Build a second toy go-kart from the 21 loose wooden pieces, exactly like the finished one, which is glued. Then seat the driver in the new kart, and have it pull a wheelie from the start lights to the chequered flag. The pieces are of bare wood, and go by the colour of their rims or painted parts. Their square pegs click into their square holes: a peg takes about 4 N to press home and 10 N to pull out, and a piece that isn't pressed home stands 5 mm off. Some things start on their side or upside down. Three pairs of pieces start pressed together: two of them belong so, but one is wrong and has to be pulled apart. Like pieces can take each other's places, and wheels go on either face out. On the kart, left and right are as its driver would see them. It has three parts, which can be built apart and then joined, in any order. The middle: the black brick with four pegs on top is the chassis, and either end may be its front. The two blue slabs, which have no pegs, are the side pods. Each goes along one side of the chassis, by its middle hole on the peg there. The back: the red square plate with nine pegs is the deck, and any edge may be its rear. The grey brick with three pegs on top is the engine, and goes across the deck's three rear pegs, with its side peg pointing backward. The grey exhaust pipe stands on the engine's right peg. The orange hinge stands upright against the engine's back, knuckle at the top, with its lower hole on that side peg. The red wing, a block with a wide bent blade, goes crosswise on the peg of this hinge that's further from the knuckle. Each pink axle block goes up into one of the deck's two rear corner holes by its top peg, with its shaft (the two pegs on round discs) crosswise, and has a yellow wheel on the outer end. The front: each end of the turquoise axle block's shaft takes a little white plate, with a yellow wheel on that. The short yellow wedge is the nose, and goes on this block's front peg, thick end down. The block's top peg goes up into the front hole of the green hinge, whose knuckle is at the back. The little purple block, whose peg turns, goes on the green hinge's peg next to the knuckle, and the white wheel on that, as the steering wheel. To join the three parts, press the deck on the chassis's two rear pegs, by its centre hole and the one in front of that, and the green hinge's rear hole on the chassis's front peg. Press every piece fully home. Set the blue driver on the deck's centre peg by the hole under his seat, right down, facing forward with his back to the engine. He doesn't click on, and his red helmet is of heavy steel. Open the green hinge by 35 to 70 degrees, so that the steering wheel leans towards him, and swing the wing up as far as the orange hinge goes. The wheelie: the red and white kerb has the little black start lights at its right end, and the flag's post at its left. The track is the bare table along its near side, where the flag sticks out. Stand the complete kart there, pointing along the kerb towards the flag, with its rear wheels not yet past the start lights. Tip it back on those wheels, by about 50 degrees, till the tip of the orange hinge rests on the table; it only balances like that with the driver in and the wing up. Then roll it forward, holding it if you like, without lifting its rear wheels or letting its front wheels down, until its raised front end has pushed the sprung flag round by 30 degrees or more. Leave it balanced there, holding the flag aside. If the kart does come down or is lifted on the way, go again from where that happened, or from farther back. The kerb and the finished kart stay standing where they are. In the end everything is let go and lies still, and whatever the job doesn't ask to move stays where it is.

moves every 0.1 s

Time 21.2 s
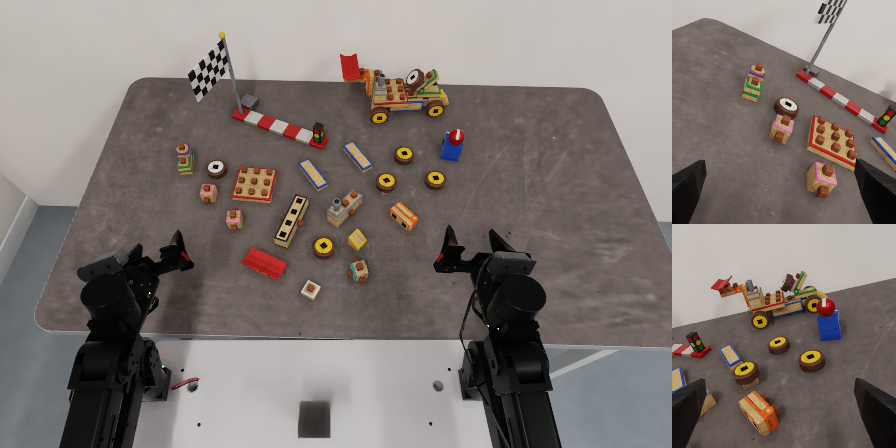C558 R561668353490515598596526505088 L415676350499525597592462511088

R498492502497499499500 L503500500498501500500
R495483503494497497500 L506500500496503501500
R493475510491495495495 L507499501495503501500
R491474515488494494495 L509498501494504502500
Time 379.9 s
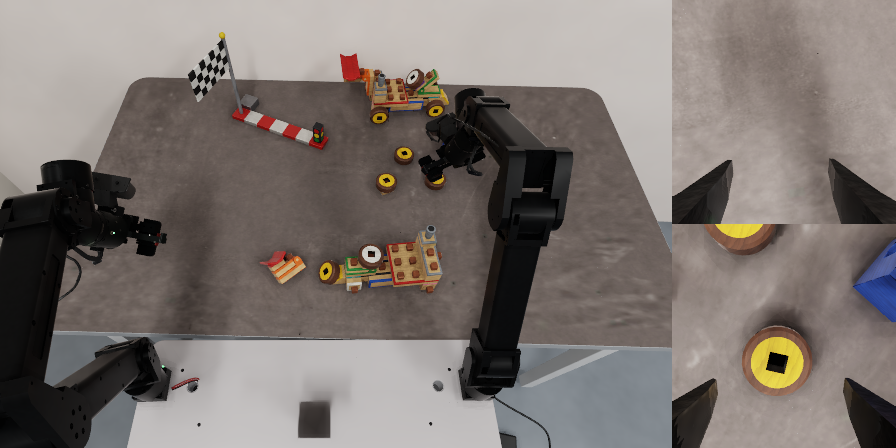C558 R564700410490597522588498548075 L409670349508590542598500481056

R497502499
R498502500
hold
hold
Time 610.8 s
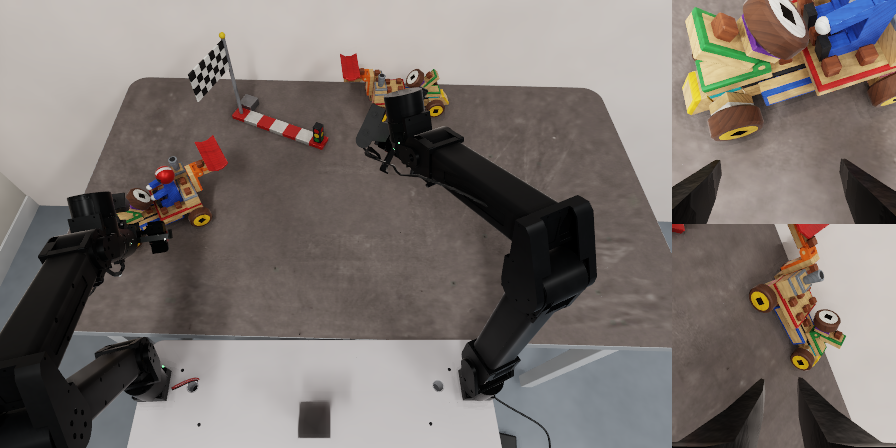C558 R534660411503557582542425551019 L397687357484581556598505521070

R522501488495505505500 L494502501502495501500
R519503485494504506500 L494502501502495501500
R524503480493506508500 L493503502503495501500
R532502476492508508500 L492504502503494502500
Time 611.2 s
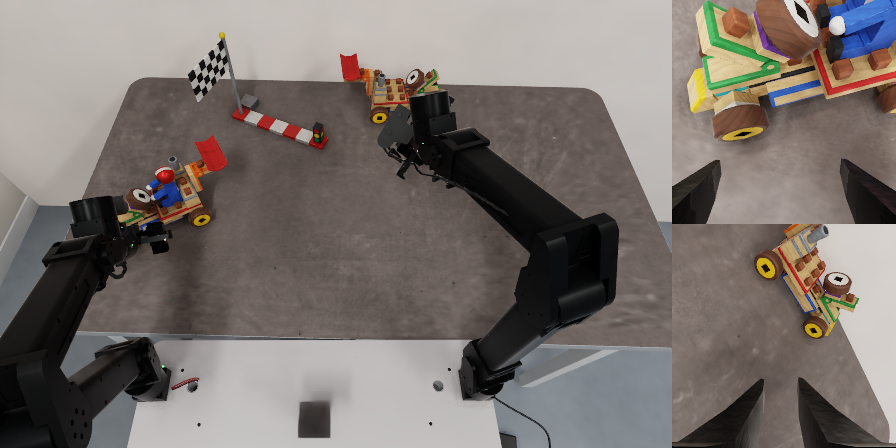C558 R544661405504564577552433553019 L396689357481580557597504526070

R519502484495505506500 L493502501502495502500
R516504482494505506500 L494502501502495501500
R521504477493507508500 L494503501503495501500
R528504472492509509500 L492504501503494501500
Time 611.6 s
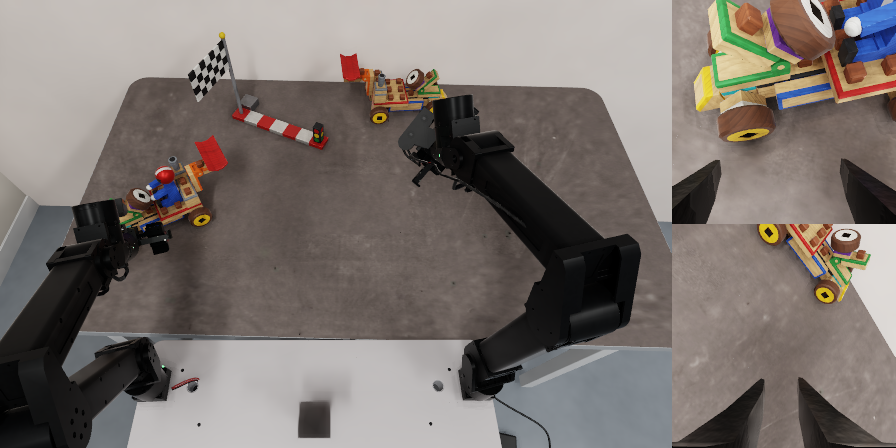C558 R552662399505569572560440553019 L395690357478578558595504530070

R525505469492509510500 L492504501503494501500
R522506467492509510500 L491504501503494501500
R520505470493508509500 L492503501503494501500
R518505469493509510500 L492503501504493502500
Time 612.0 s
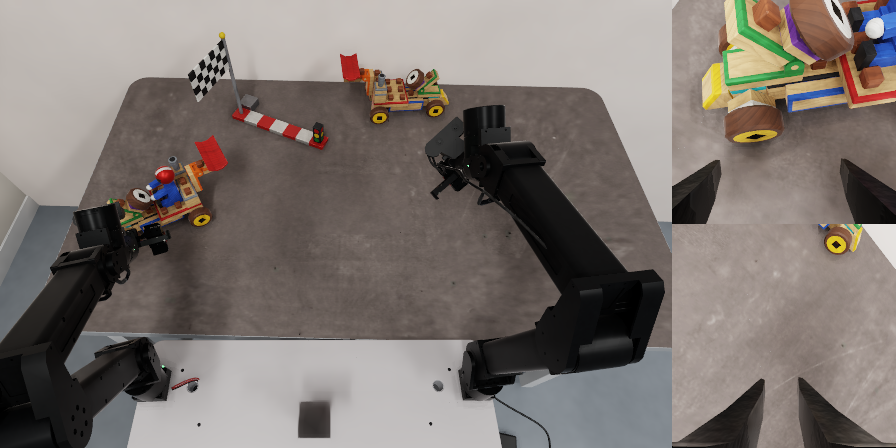C558 R562664387506577563574454549019 L393692357475576560593503536070

R517506466493510511500 L492504500504493502500
R514505468493509510500 L492503500503494501500
R512506468493509510500 L492502501504494501500
R511506465493510511500 L492503501504494501500
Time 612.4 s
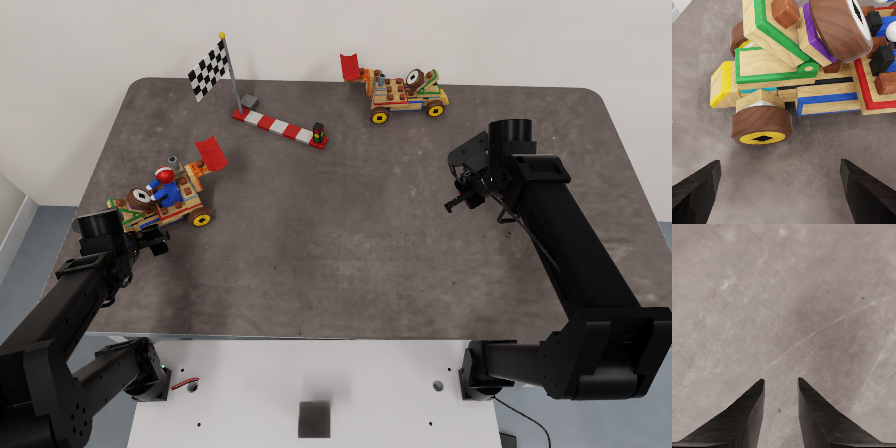C558 R569667375504583556585468542019 L392694357471574561591501541070

R509505469494509509500 L492503500503494501500
R507505468494510510500 L492502500503494501500
R506506466493511511500 L492502500503494501500
R504505470494509509500 L493502500503495501500
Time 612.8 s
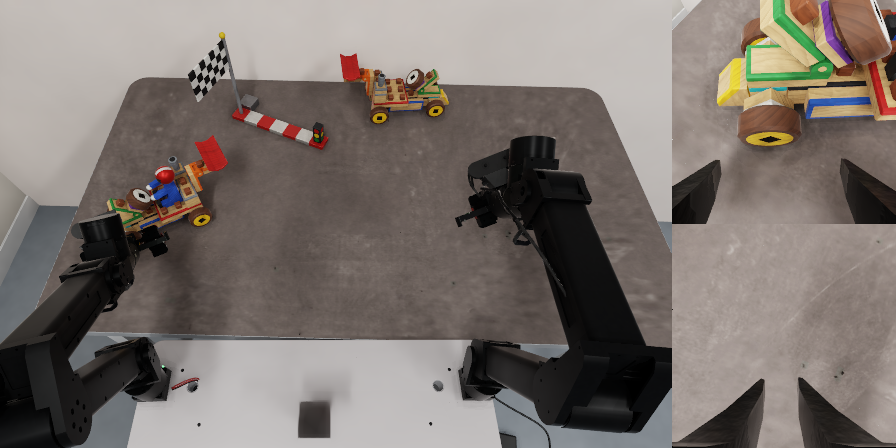C558 R572669364501587549593482531019 L390696357468572562589500546070

R501504474495507508500 L493502501502496501500
R500503477496507507500 L494503502501497501500
R500503479497506507500 L494503502501497502500
R500502483497505506500 L494502501501497502500
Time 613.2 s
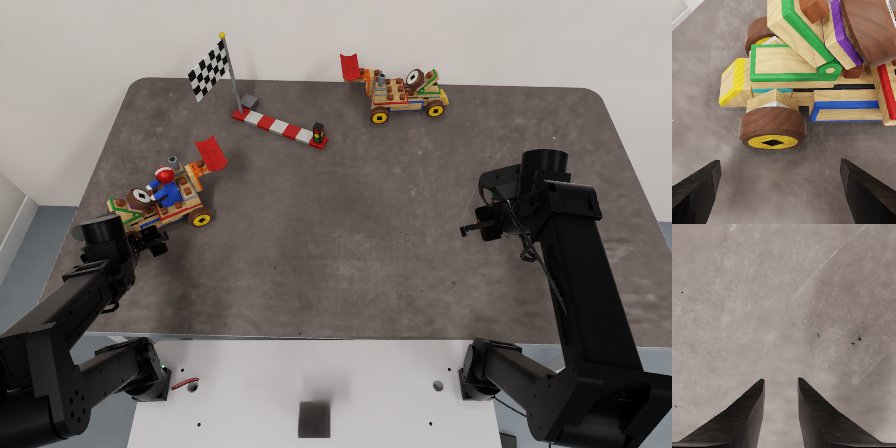C558 R573670356498590544597491523019 L389697358467571562588499548070

R499501487498504504500 L495501501501497501500
R498501489498503504500 L496501502
R499501489498503504500 L495501502
R498501489499503503500 L495501502
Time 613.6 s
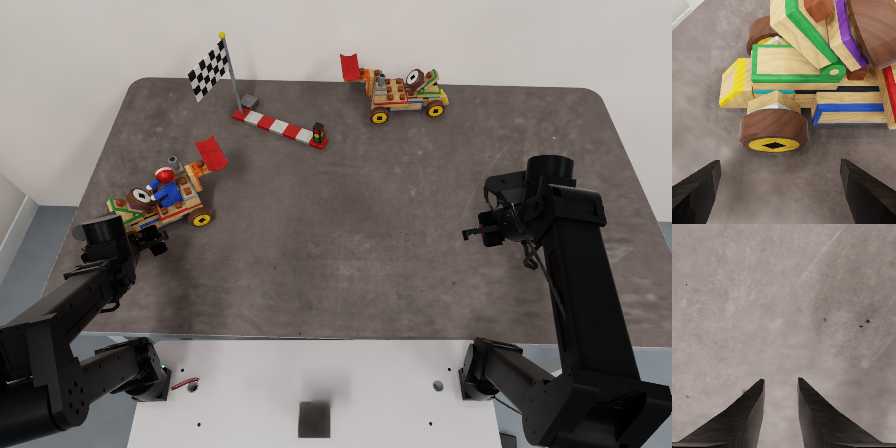C558 R573671353496591542598496518019 L389698359466571562587499548070

R498500489499502503500 L495501502
R498500490499502503500 L495501502
R498500492499502502500 L496501501
R499499495 L497500500
